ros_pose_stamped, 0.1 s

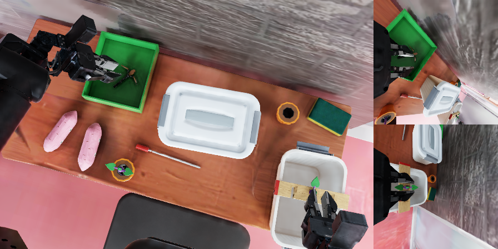R 264 -269 194, 76 6 -64, 7 -100 0, 21. L 447 302 103, 20 -66 -72, -80 -53 26, 30. Camera 203 27 1049, 17 5 -99, 27 -96 0
right_pose: {position: {x: 0.2639, y: -0.2688, z: 0.1942}, orientation: {x: -0.906, y: -0.033, z: -0.421, w: 0.015}}
right_gripper: {position: 0.0214}
left_pose: {position: {x: 0.4474, y: 0.3018, z: 0.1034}, orientation: {x: 0.839, y: -0.397, z: 0.250, w: 0.275}}
left_gripper: {position: 0.0298}

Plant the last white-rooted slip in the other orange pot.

right_pose: {position: {x: 0.2775, y: -0.2690, z: 0.1730}, orientation: {x: -0.905, y: -0.033, z: -0.423, w: 0.016}}
right_gripper: {position: 0.0218}
left_pose: {position: {x: 0.4474, y: 0.3016, z: 0.1034}, orientation: {x: 0.839, y: -0.397, z: 0.249, w: 0.275}}
left_gripper: {position: 0.0307}
